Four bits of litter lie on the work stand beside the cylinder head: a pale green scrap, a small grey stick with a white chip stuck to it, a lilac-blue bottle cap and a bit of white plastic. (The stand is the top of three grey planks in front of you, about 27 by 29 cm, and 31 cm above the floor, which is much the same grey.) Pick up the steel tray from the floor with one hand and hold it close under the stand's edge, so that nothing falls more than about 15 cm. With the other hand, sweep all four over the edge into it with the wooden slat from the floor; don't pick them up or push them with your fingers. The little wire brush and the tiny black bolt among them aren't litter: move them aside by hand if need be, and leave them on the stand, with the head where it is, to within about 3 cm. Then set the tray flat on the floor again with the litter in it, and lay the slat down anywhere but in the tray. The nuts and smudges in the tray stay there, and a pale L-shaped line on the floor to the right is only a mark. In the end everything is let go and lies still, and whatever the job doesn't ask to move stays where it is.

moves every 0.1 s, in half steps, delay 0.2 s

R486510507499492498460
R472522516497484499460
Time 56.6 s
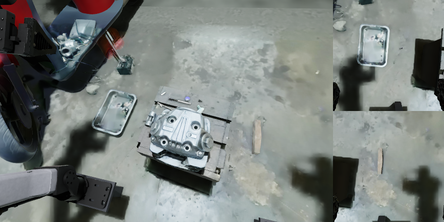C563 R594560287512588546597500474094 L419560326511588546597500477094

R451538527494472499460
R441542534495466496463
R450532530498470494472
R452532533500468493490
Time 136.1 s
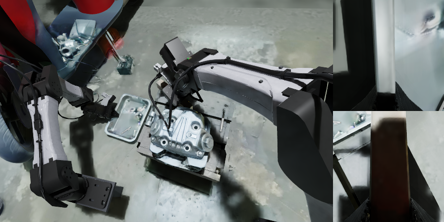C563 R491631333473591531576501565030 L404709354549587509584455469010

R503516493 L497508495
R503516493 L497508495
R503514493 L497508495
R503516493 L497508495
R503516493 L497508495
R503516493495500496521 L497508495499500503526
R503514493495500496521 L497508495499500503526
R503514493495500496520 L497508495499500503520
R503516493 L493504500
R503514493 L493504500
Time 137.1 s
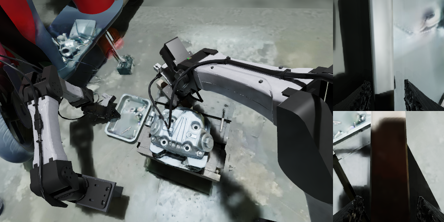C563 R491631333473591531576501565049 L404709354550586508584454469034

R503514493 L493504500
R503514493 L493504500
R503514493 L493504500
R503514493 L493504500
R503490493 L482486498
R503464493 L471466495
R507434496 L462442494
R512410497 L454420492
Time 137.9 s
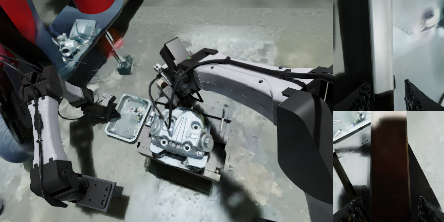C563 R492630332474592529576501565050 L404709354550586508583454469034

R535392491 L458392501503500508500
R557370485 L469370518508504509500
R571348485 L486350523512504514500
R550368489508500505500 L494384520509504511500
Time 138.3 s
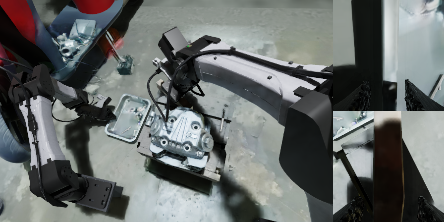C563 R495622331476594526576502565050 L399701350549587508585455472035

R548372486508498505500 L504380514509504513500
R539402479 L510388512507504514500
R536414479 L519378504505504516500
R534416483 L516376518508502516500
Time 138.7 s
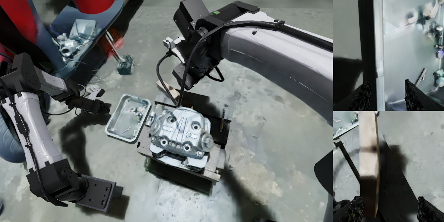C563 R503607331475593528577501564050 L398687351545589511586460469035

R522426486 L511384517510498515500
R511436488505498504500 L510400508506496513500
R502446489505498504500 L509416499502496511500
R502452492505498504500 L509426499501498509500
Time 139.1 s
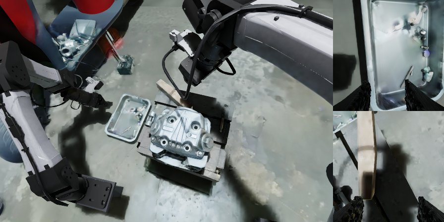C563 R507603330476593527577501564050 L400674354539591515588468465035

R501454494508498505500 L509438499500498507500
R499456496508500505500 L508442497502498506500
R499456496508500505500 L508444497502498506500
R499456496508500505500 L508444497502498506500
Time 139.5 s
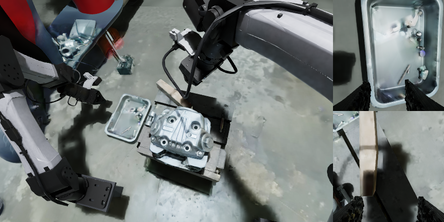C563 R507602330476594526576502565050 L401667355536592516589471465035

R499456496508500505500 L507442500503498505500
R499456496508500505500 L508442502504498507500
R499456496508500505500 L507444500503498505500
R501460497508500505500 L507448500503498505500
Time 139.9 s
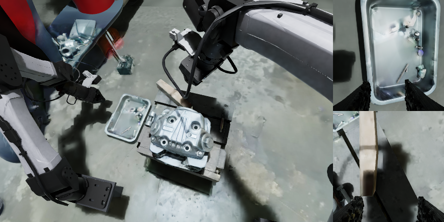C563 R507602330476594526576502565050 L401665354535592516589472465035

R499468498505500504500 L504454499
R499482498 L504458499
L505460497
L506462498
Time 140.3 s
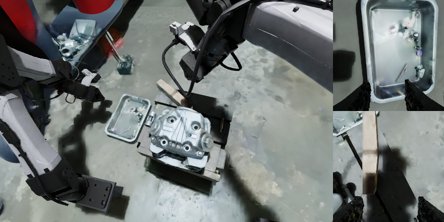C563 R507596329474592529576501565050 L402663355535592516589473464035

L504462499
L504460499
L504460499
L504460499
L503460501
L504460502
L503464505
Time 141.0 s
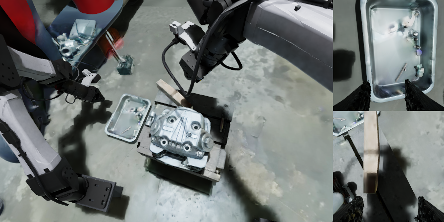C563 R507596329474592528576501565050 L402662354534593516590473465035

L502470503
L502474503
L502472503
L502472503
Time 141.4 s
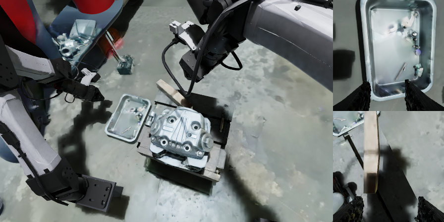C563 R507596329474592529576501565050 L402661354534593516590473465035

L502472503
L502472503
L502472503
L502476503
L501486502
hold
L499504496
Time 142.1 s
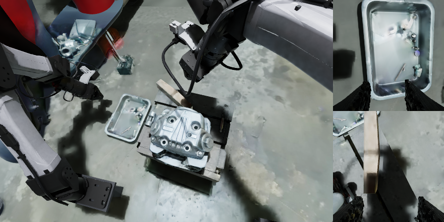C563 R507596329474592529576501565050 L402657355533593518590475465035

L499502496
hold
hold
hold
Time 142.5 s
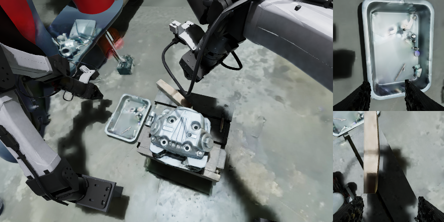C563 R507596329474592529576501565050 L402657355533593518590475465035

hold
hold
hold
hold
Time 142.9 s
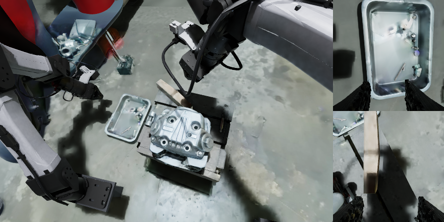C563 R507596329474592529576501565050 L402658355533593518590475465035

hold
hold
hold
hold
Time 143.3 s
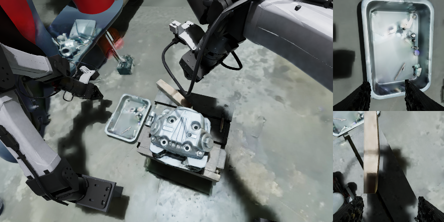C563 R507596329474592529576501565050 L402658354533593517590475465035

done
